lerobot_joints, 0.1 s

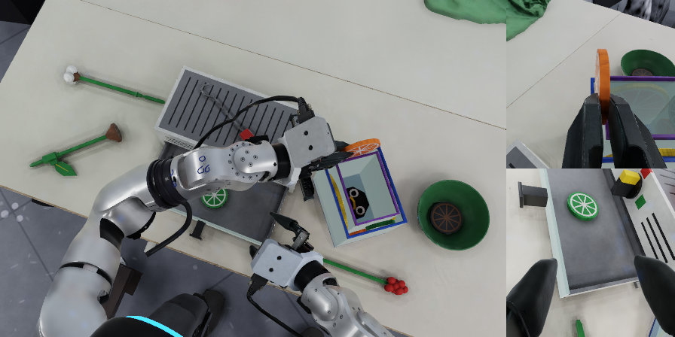R joints -50 -64 64 -35 33 19 5, 233 -1 72, 33 80 -51, 92 -14 36, 59. L joints -68 31 -36 2 -56 46 3, 379 -58 167, 61 -71 -34, -76 -65 0, 6. Camera 135 -28 827, 24 11 -96, 44 -90 0
{"right_j1.pos": -49.5, "right_j2.pos": -64.2, "right_j3.pos": 63.6, "right_j4.pos": -35.0, "right_j5.pos": 33.2, "right_j6.pos": 19.2, "right_j7.pos": 5.5, "right_grip.pos": 72, "left_j1.pos": -67.9, "left_j2.pos": 30.5, "left_j3.pos": -35.8, "left_j4.pos": 1.8, "left_j5.pos": -56.4, "left_j6.pos": 46.1, "left_j7.pos": 3.3, "left_grip.pos": 8}

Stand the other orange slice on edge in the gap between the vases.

{"right_j1.pos": -49.6, "right_j2.pos": -64.2, "right_j3.pos": 63.6, "right_j4.pos": -35.0, "right_j5.pos": 33.2, "right_j6.pos": 19.2, "right_j7.pos": 5.5, "right_grip.pos": 71, "left_j1.pos": -66.2, "left_j2.pos": 30.3, "left_j3.pos": -36.9, "left_j4.pos": 2.2, "left_j5.pos": -54.9, "left_j6.pos": 43.7, "left_j7.pos": 2.4, "left_grip.pos": 1}
